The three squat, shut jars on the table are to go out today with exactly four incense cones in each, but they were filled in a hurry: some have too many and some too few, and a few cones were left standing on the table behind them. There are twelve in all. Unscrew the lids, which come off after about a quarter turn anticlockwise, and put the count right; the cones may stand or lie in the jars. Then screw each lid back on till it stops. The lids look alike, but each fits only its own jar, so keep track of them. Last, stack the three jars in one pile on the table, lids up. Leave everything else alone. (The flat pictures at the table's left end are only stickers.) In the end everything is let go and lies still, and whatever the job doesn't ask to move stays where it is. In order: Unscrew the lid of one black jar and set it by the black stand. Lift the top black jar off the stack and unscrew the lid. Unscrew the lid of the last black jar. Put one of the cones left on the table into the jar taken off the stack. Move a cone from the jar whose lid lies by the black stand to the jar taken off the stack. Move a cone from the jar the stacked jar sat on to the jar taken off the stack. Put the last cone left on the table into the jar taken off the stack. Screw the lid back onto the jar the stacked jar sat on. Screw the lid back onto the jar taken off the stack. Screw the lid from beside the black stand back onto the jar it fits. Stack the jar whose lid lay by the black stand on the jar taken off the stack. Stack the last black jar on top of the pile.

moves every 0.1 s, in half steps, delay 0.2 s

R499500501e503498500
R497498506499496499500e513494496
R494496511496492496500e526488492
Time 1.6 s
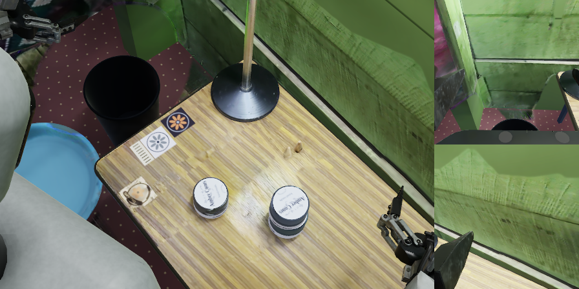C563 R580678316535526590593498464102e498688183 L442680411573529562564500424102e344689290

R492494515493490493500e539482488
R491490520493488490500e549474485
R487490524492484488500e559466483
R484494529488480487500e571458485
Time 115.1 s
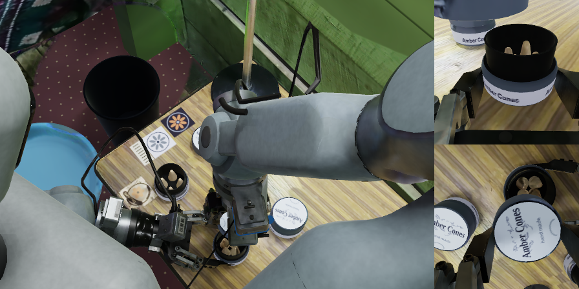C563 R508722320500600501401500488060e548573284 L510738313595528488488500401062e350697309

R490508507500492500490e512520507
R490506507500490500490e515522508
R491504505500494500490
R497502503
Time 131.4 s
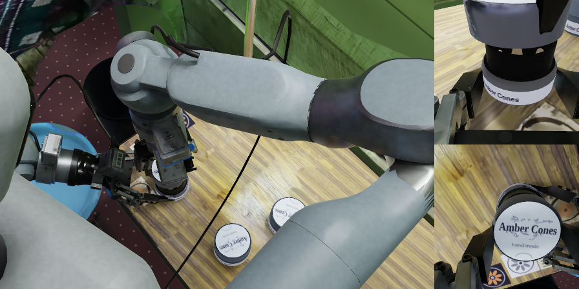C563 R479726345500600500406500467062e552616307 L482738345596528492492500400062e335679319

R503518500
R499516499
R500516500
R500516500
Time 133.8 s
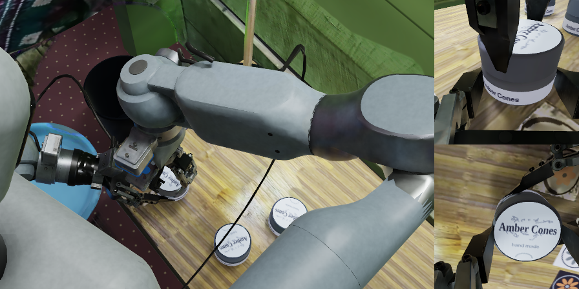C563 R479732345500600501417500555062e554623306 L482738345596528492492500400062e335679319

R501504499499540499500
R501502499500538500500
R501502499500538500500
R501502499500540500500e501500499
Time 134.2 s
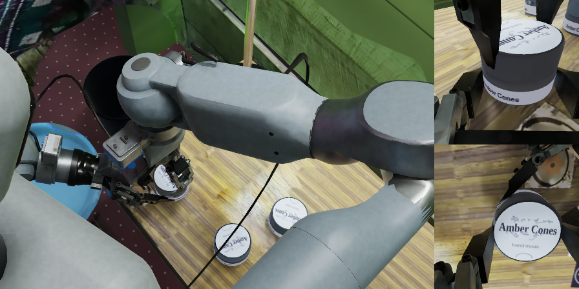C563 R479732345501600500435500576062e555625306 L482738345596528492492500400062e335679319

R501502499499540501500e500498500
R503502500500538500500
R501502499500538500500
R500502500500524500500
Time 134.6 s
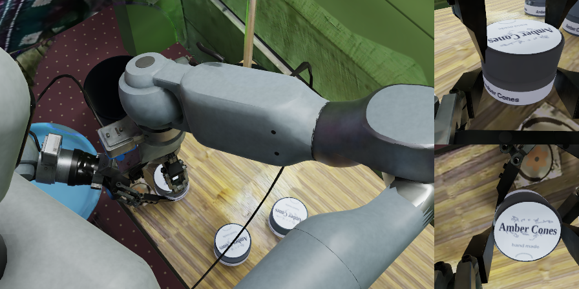C563 R479732345500600500458500591062e555626305 L482738345596528492492500400062e335679319

R503502500499506499500
R506502500e500506500
R503502500e504514496
hold
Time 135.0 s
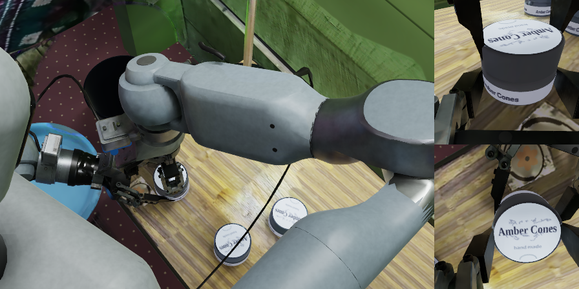C563 R479732345501600500470500595060e555625306 L482738345596528492492500400062e335679319

hold
hold
hold
R503500500500502500517
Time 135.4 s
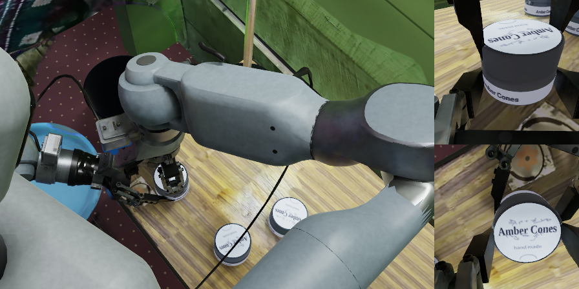C563 R479732345500600500470500596060e555626306 L482738345596528492492500400062e335679319

R503500500500502500517
R501500501500500500514
hold
hold
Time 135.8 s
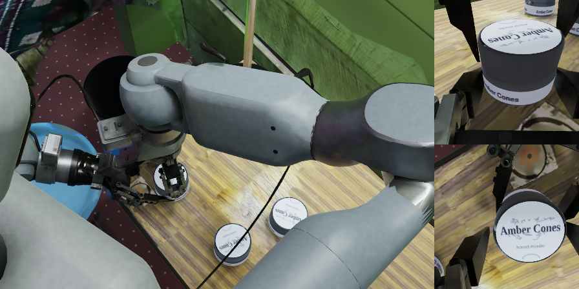C563 R479733345501600499471501596076e555625306 L482738345596528492492500400062e335679319

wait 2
R497474500
R499450499
R520444503 L500496500
R541452508 L500492500
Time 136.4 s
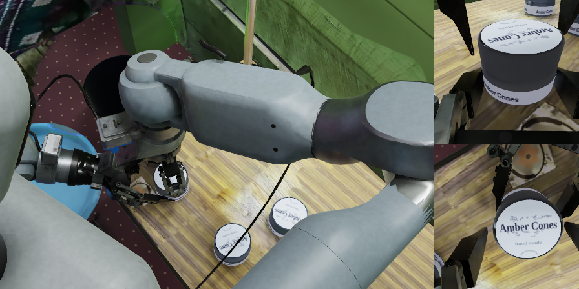C563 R479730345501600499471501596077e555624305 L482738345596528492492500400062e334679319

R559464502 L495478494
R567472492e530450450 L489464488
R564478486e526448451 L486460485
R567484484 L498462477
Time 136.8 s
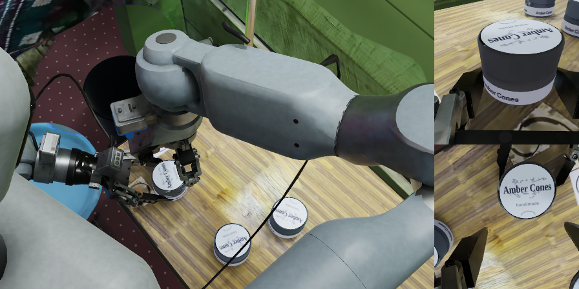C563 R488721346500600500471500596077e560616299 L481736344596529492492500400062e333677319

R570490478 L511462471
R573494475 L518460464500504497490
R569498471e524472441 L531462457
R567502470e522472441 L543466449
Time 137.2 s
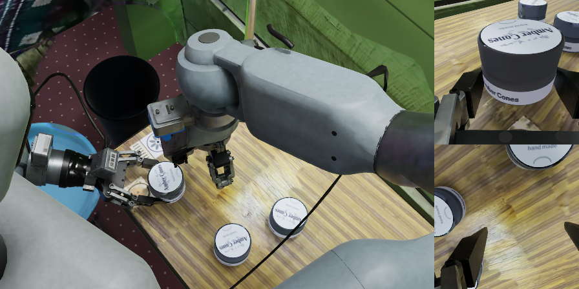C563 R501718343500600500471500596077e565609288 L481730340596528492492500400062e331673319

R569504468 L551462444
R542504480 L535472464
R539506477 L536478466500504497490
R550510472 L548482460
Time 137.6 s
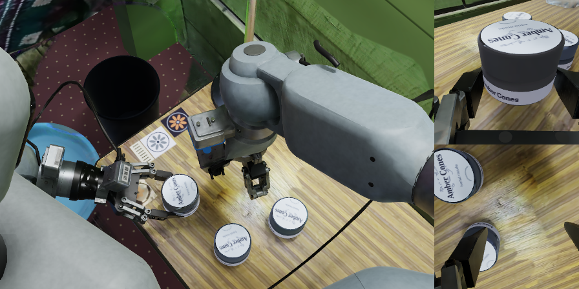C563 R514718338501600500471500596077e570606276 L488725331595528491491500400062e333677316

R563512465 L561474448
R539508474 L541478464
R532512476 L536486469
R533516474 L538494470500502500490
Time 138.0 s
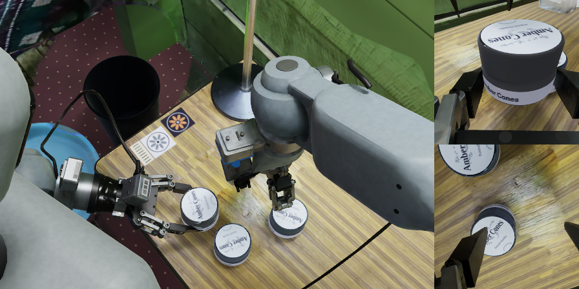C563 R524720332501600500471500596077e573606266 L498722323595528490489500401062e338685314

R536518471 L539492466
R528514477 L533492474e528530480
R523510481e502494479 L526494478e523524481
R519508485e501494483 L522496482
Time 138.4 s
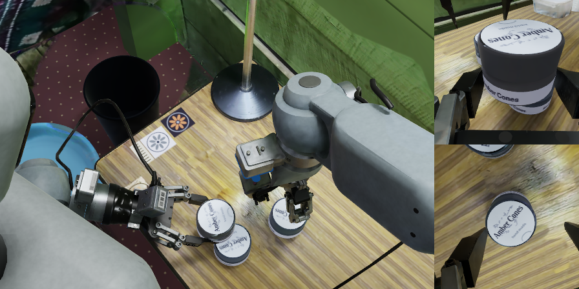C563 R530722329501600500471501596077e575607261 L504722318595529489489500401062e343690312

R510504490 L512496492
R502504496 L510498493
L510502493500502497490
L513504491
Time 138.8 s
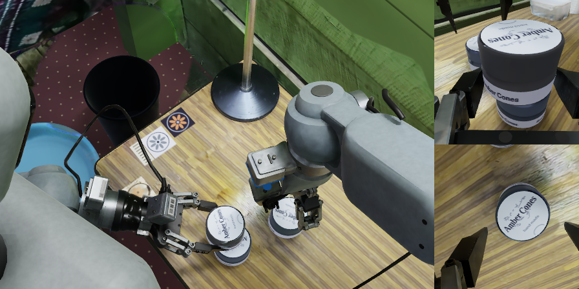C563 R533723326501600500471501596077e575607258 L507722316595529489489500401062e346693309

L512506492
L512504489
L509502492
L506500497
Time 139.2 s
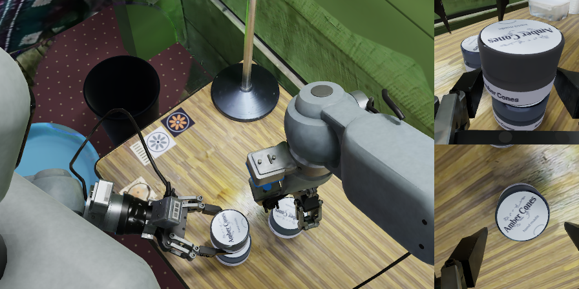C563 R533723326501600500471501596077e575607258 L509723314595528488488500401062e347694309

hold
hold
L501496499
L501496499
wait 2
R500514500 L503500500
R499526499 L503504500
R500530497 L503506500
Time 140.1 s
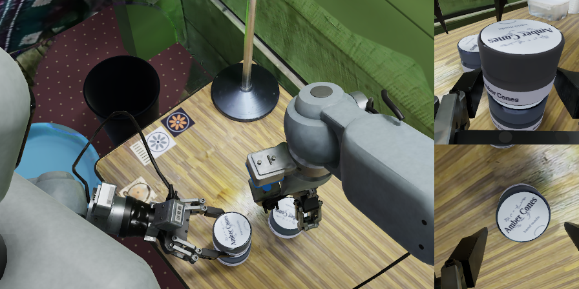C563 R533724326501600500471500596077e575607258 L510723313595527488488500401062e348695308

R501524499 L500508500
R503520500 L500506500
R501516499 L500506500
R501516499 L500506500
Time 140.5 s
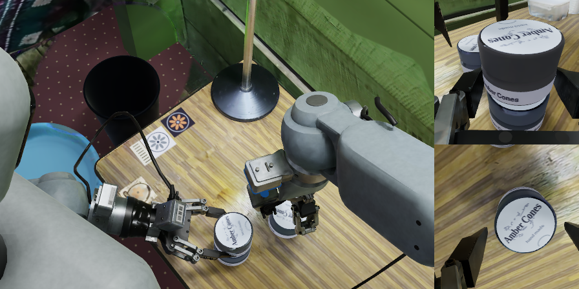C563 R532729326501600500471500596077e575609260 L510724313596527488488500401062e349695308

R501514501 L500504500
R501510501 L500504500
R503504500 L500506500
L500508500
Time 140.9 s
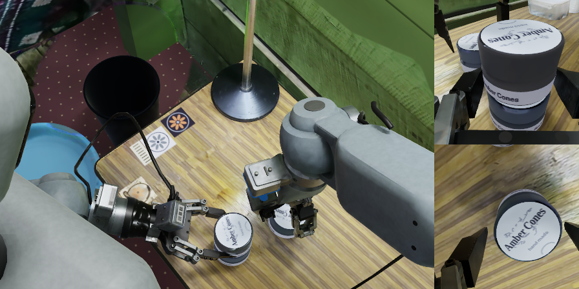C563 R532732326500600499471501596077e575610261 L510725313596527488488500401062e349696308

L500506500
hold
hold
hold
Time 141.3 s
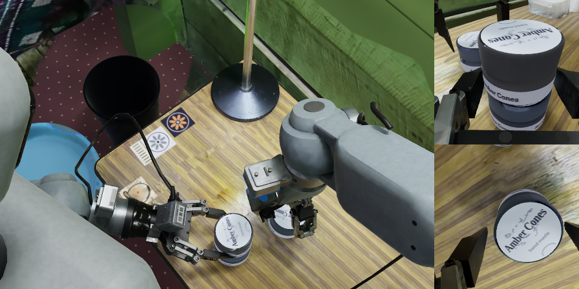C563 R532732326501600499471501596077e575611261 L510725314595527488488500401062e349696308

R501500501500500500492 L500502500501500501525
R501500501500500500492 L500502500500500500525
R501500501500500500484 L500500500500500500520
R500500500500500500484 L499502499499500501506
R500500500500500500484
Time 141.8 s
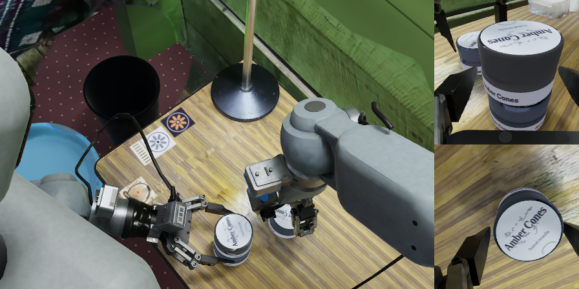C563 R533732326501600500471501596069e575611261 L510725314596527488488500401083e349696308

R500500500500500500484
R500500500500500500492
R500500500500500500492
R500496500500500500492 L472490502
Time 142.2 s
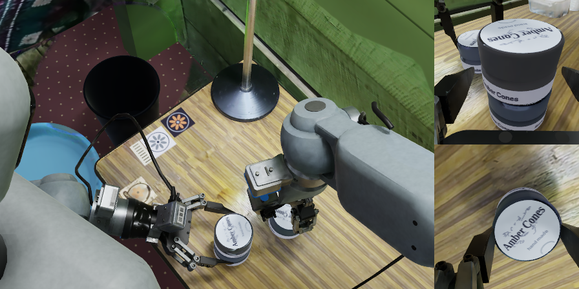C563 R533732326501600500471501596060e575611261 L510726313595528488488500401086e348695308

R500494500 L443482507
R500492500 L437484509
R496464498500498500490 L446476510
R493436498500496500490 L450468508
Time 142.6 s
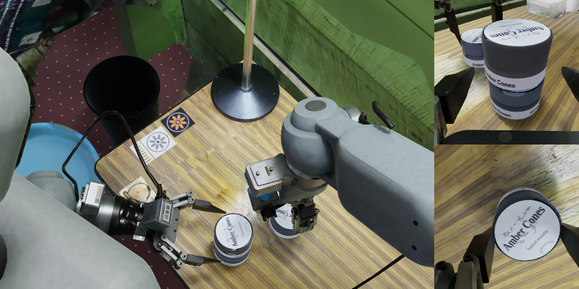C563 R533732326501600500471501596060e575609260 L502723314595528488487499401086e342689310

R493420504503494500490 L450462508
R496448504 L469476505
R486436497501494501490 L469468505
R475410488499492501490 L460450507
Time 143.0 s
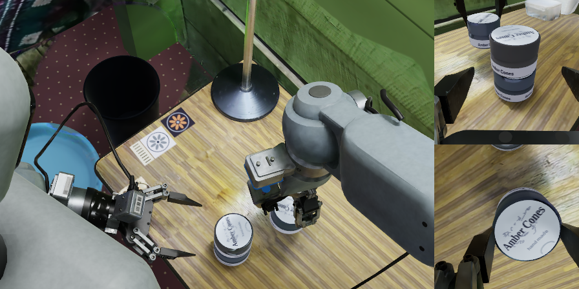C563 R532720326501600500469500595060e575605256 L493718315595528488488499401086e333678312

R465406492503492500490 L472462505
R459426489504492499490e482446487 L492484500
R465454486e483454497
R461470482500494497490
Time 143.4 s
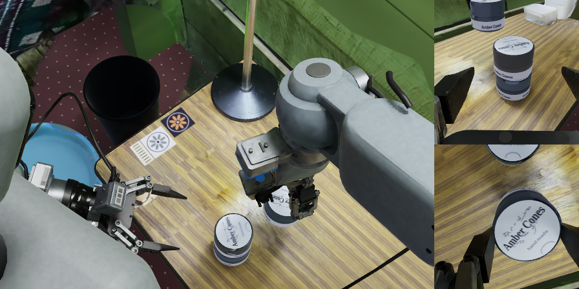C563 R527706323500600499465500594060e573599252 L488711316595528488488499401086e329671314

R446480474500494500490
R460486480
R464500485e488478514
R461510485500498500490e487476524
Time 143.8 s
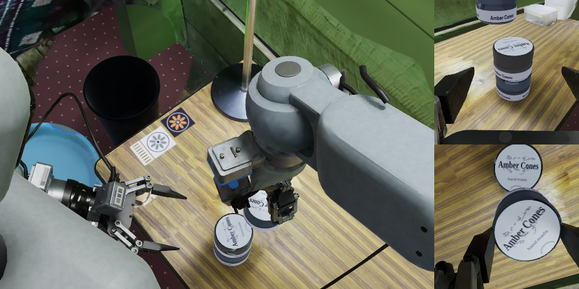C563 R518700319500600500461500592060e571592253 L488711316595528488488499401086e329671314

R461512476
R469510482499496499490
R476512487
R480514491
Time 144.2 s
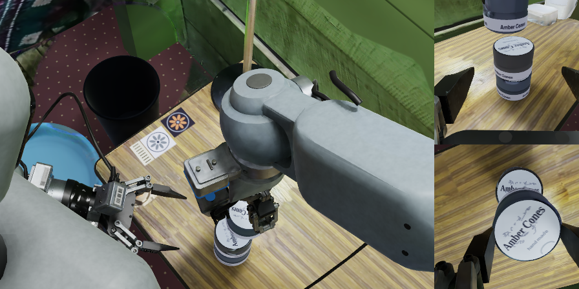C563 R511702316501600500460500591060e569590257 L488711316595528488488499401086e329671314

R485514492500498500490
R489512494
R490512493
R492512494500498500490
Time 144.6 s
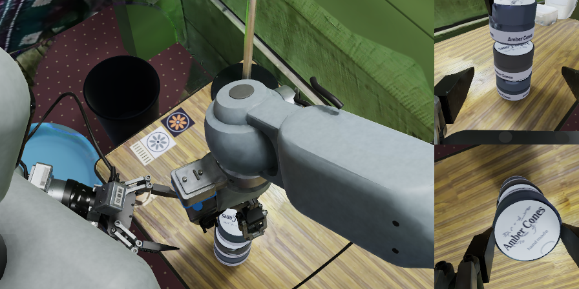C563 R508705315501600500458500591060e569590260 L488711316595528488488499401086e329671314

R493512496
R497510497
R500506497
hold
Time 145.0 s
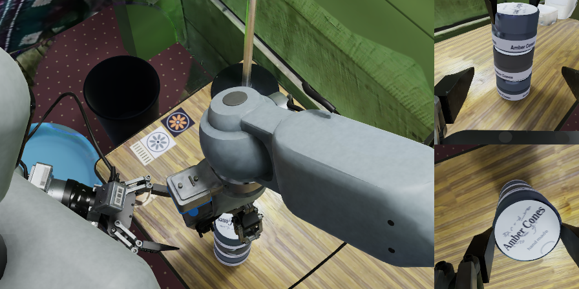C563 R507707314501600500457500591060e569591261 L488711316595528488488499401086e329671314

hold
hold
R499500499500500500526
R500500500500500500526
R500500500500500500521
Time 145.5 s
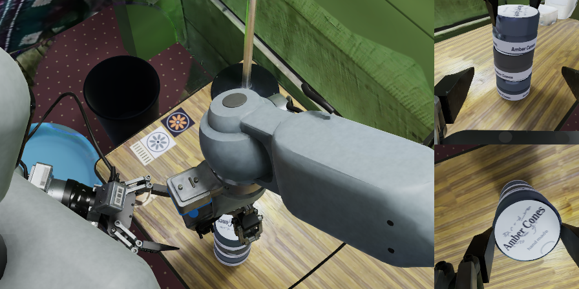C563 R507707314501600500457500591062e569591261 L488711316595528488488499401086e329671314

R500500500500500500506
hold
hold
hold
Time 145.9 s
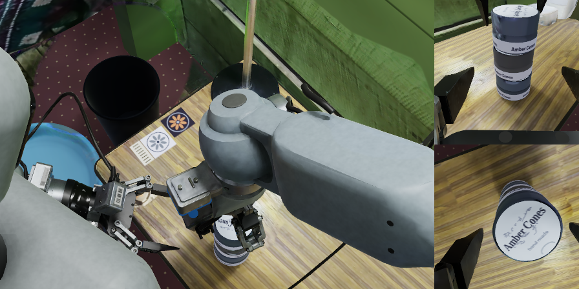C563 R507707314501600500457500590085e569591261 L488711316595528488488499401086e329671314

R500466500
R500430500
R500410506
R500408508
R501444510
R501478510e489480491
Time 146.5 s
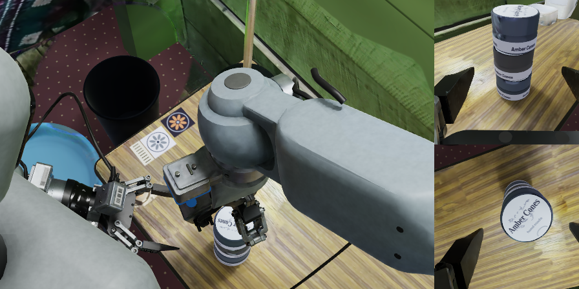C563 R507695313500600499458501591085e568587255 L488711316595528488488500401086e329671314

Re492486497
hold
hold
hold
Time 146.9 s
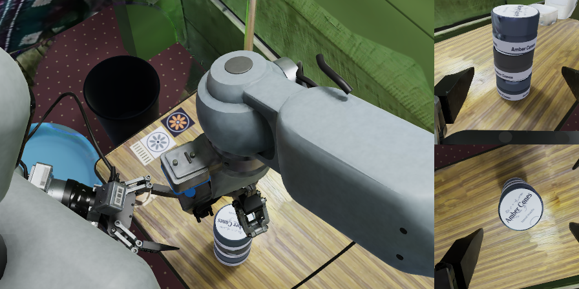C563 R507690314501600500458500591085e566583253 L488711316595528488488500401086e329671314

hold
hold
hold
hold
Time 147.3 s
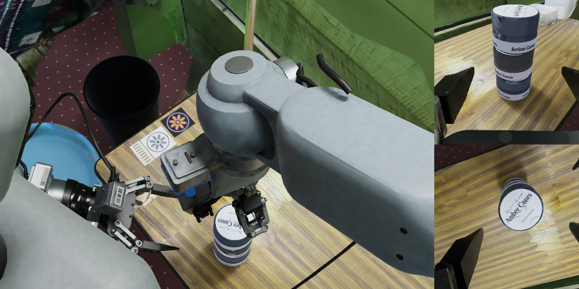C563 R507690314501600500457500590085e566583253 L488711316595528488488500401086e329671314

hold
hold
hold
hold
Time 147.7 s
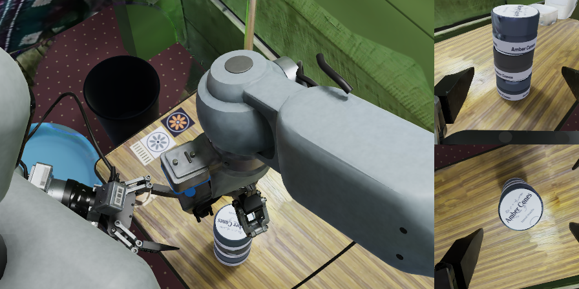C563 R507690314501600500457500590085e566583253 L488711316595528488488500401086e329671314

hold
hold
hold
hold
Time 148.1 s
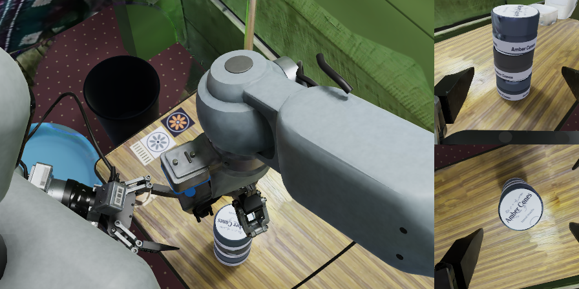C563 R507690314501600500457500590085e566583253 L488711316595528488488500401086e329671314

done
